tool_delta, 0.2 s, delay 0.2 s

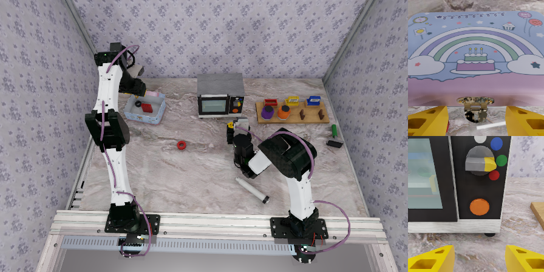R 124 831 572, -2 14 99, 100 0 2, 39. L -311 737 680, 7 96 28, 97 0 -24, 44. Camera 906, -2 85 53, 100 2 0

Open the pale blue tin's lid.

R500500500500500500501 L514509452502527497501
